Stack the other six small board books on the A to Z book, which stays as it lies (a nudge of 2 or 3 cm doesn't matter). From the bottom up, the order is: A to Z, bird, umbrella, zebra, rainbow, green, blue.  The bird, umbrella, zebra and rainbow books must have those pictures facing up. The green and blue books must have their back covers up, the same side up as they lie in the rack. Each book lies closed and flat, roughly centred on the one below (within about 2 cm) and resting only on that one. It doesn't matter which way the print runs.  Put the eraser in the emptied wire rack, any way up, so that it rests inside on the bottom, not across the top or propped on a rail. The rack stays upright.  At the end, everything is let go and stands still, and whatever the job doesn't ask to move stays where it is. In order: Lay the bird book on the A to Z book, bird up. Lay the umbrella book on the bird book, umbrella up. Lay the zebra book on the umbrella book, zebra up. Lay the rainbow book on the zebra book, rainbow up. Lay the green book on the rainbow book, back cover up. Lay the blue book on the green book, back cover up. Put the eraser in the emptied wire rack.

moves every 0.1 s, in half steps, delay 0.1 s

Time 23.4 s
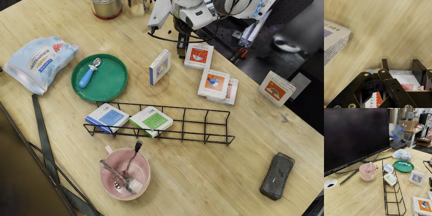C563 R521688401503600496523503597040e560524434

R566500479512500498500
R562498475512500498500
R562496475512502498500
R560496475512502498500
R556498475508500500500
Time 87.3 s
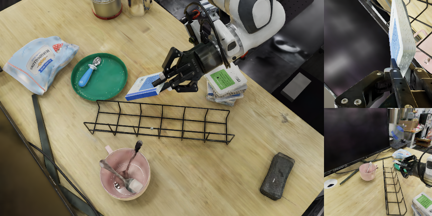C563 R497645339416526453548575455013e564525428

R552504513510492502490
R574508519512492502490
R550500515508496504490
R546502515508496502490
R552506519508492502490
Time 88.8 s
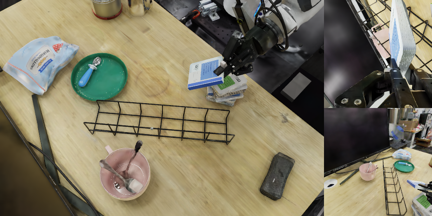C563 R540651353426535443552584484013e585521440

R532508515504496500490
R528512513502496498490
R534512515502494498490
R526508513
R520504508
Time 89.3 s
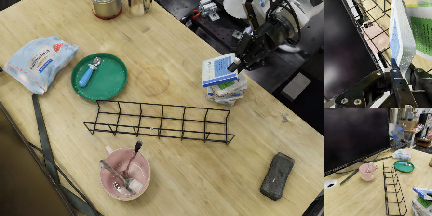C563 R549654357429537441553584489013e589521443

R518506506500498500490
R516506506
R512506506502498500490
R514506504
R514506506
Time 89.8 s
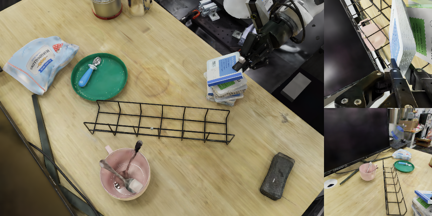C563 R553655359430538440553584491013e589521443

R510504504
R504500502
hold
hold
hold
R504510500500498498526
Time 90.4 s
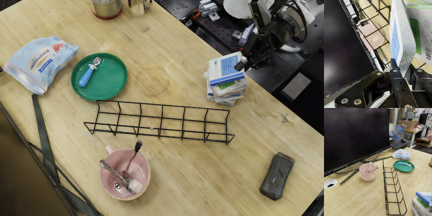C563 R554656359430538440553584491013e589521442

R506518498500498498526
R508526498500498500525
R508526496500500500515
R522514494498500500506
R532500495
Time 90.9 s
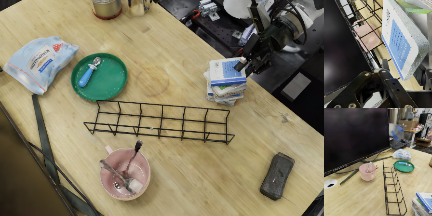C563 R556661359431539439554584492039e585522435

R542494497
R540496499
R526470497
R512474500e529492557
R512452500
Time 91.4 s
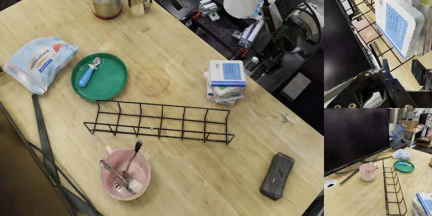C563 R564656358431538439554584491039e588522439

R506476506e521496558
R510460500
R504478502e505500548
R504486500e497498528
R506476504
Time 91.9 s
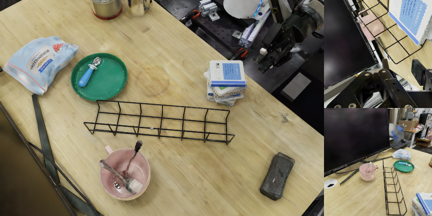C563 R566649359431538438554584491039e595522456

R504478500
R508480498
R498504506
R496506502
hold
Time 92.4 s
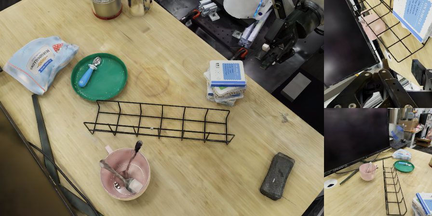C563 R566646359430538439554584491039e595522461

hold
hold
hold
R498492482502504482538
R493484464501510468538
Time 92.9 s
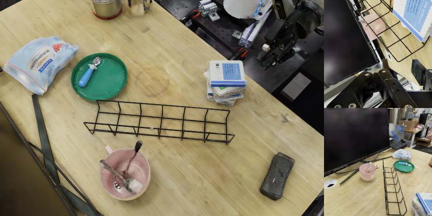C563 R566646358431539439555583491040e594522461

R489482448503512460535
R487496450505512462525
R489510446505510462516
R489508440505510462507
R495514438505510464500
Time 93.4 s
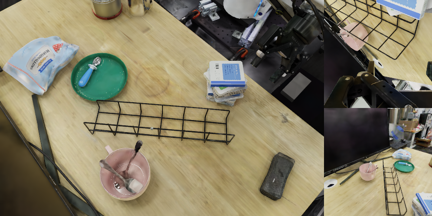C563 R563644346443563447579560485077e591521459

R495516436507512464500
R503520434507512462500
R505522434507510462500
R509524434507510464500
R513528434509512464500
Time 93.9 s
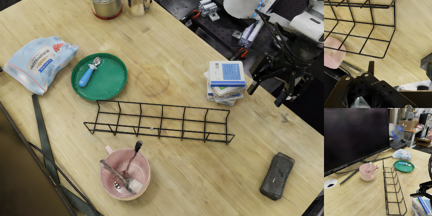C563 R563649329462581456593531478077e580521442

R513518458506506478500
R515518460506506480500
R521524456507510474500
R519524454508508476500
R521530452508506478500
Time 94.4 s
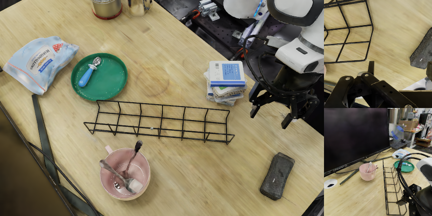C563 R566655317480591463595510471077e573524428

R527528455508510476500
R527528455510508476500
R525534454510508478500
R531532457510512480500
R535536455510510478500
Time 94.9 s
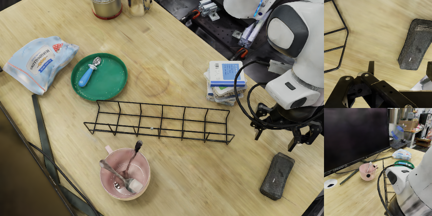C563 R571663306495595471592493462077e566531415

R521520470506504488500
R512516482504504490500
R518516488504506492500
R524522480506506490500
R518520480506506492500
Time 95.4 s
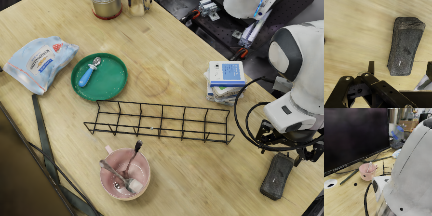C563 R576669299504597475589485456077e561537407

R514514486504504494500
R514508490502502494500
R514510492502502494500
R512510490502502494500
R512510490504502496500
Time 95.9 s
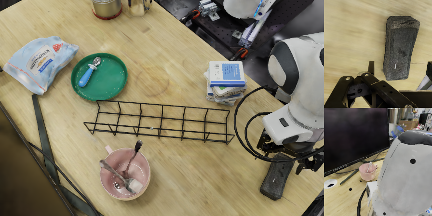C563 R578673296508597477586482453077e559541403

R512508492504502496500
R510502494
R508500498
R506500502
R506500502
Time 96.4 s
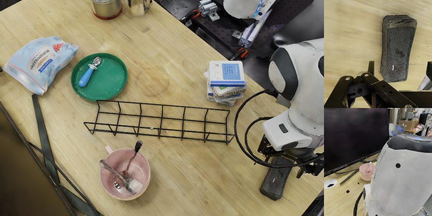C563 R579674295509597479585481451077e558543401

R506500502
R504498500
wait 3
R502524498500504500500
R504548496500506500500
R506562488
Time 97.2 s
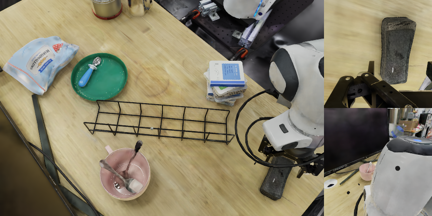C563 R580678295510597480584481449077e558544399

R504556484
R498528488
R500512494
R500502496498500500460
R500504498498500500460
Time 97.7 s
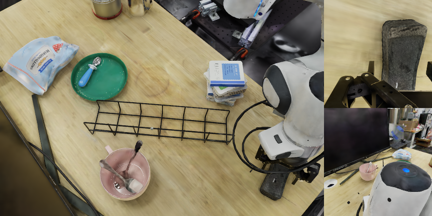C563 R581686293510597479584481449075e558550394

R500504498498500500460
R500504500500500500460
R498502500500500500460
R498502500500500500460
R496462508500500500460
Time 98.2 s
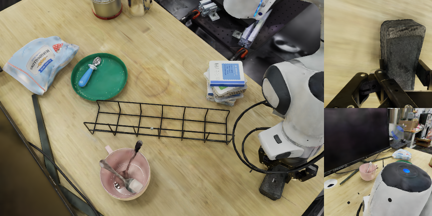C563 R581686293510597479584480449048e558549395

R492424516500500500460
R492434518
R498476514e512478518
R508514502e508504492
R502508496
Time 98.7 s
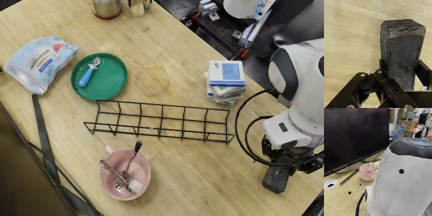C563 R580676295510597479584481449048e558543400

R498494498
R500496500
hold
hold
hold
hold
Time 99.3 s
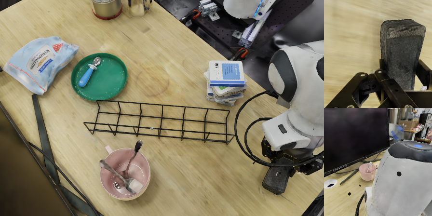C563 R580676295510597479584480449048e559543401

R484464510494514500490
R470428519488530500490
R449412537488534502490
R443428545490534500490
R439456539492530498490
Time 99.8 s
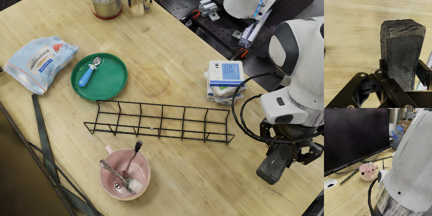C563 R572663299504595471572477435048e563534411

R443468535492524498490
R453472533494522498490
R451474531494522498490
R445478535494524498490
R445480533494522498490
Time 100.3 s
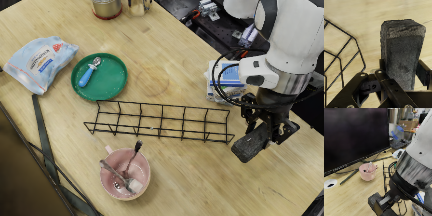C563 R557654308498593464555471422048e567527423

R443484533496522498490
R443486533496522496490
R441490531496522496490
R441494533496522496490
R441496533498522496490
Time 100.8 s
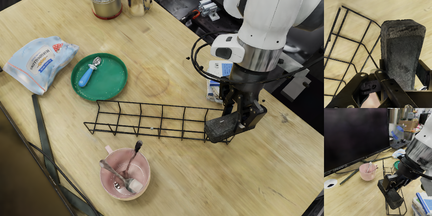C563 R541651317493592462537467413048e569524429

R441498531498522496490
R439504531498520498490
R441510531498522496490
R441512531500522496490
R443520527500522496490
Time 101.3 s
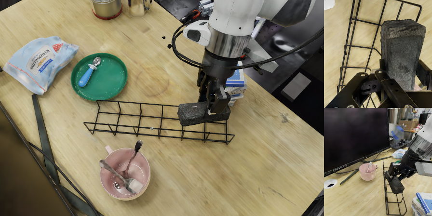C563 R525652326488592462517464408047e568523432

R444528525502522496490
R448530523502518496490
R466518513500512498490
R480518502500510498490
R488526500502510498490
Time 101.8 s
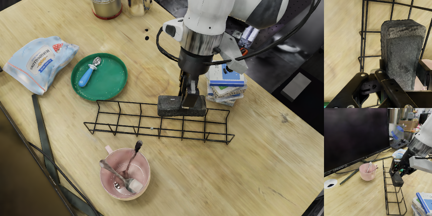C563 R513657332486593465501465406047e563525430

R482530502502510498490
R482522500500508500490
R490516500500506500490
R494514498500506500490
R492514498500506498490
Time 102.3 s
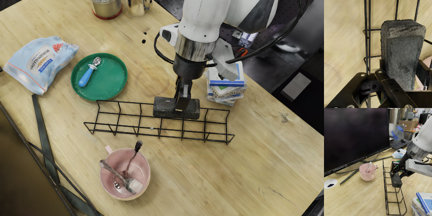C563 R510662333484593467493466406047e559527427

R490514498
R490514500502504500490
R492512500
R496506496
R498502496
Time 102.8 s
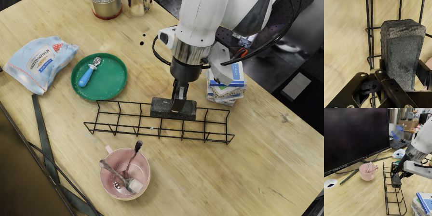C563 R508665334483593469490467406047e557528424

hold
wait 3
R498520492500502498490
R496538488502504498490
R496550484
R498542484
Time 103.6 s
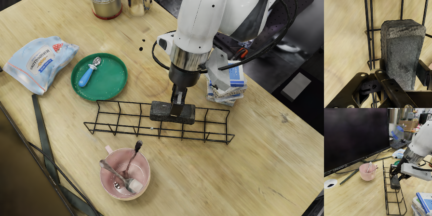C563 R508670332484594470488468406047e555530421

R500524490
R498518492
R498518492
R500522492
R500518494
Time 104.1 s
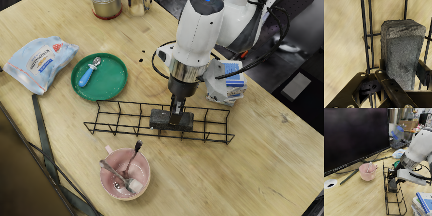C563 R507677330484594470488468406047e552534415

R500512494
R498506496
R500508496
R500512496
R500512494
